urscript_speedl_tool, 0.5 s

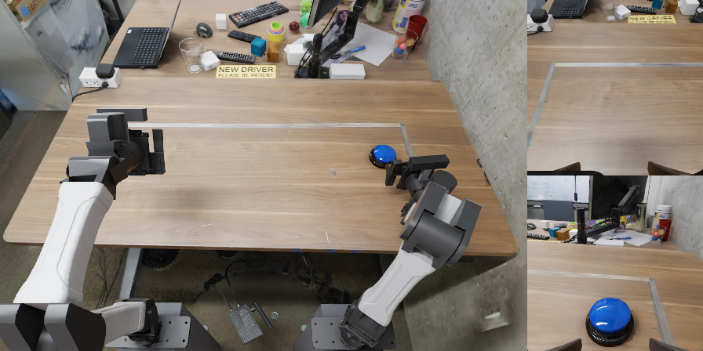R 416 793 571, -6 14 99, 100 -4 6, 74. L -286 632 465, -1 64 77, 100 1 0, 74. Camera 868, 0 83 56, 100 0 0

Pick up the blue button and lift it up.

speedl(in_tool([0.000, 0.000, 0.000, 0.00, -0.01, 0.00]), a=5) # right
rq_move(0) # right
speedl(in_tool([0.000, 0.000, 0.000, 0.00, 0.00, 0.00]), a=5) # left
rq_move(0) # left
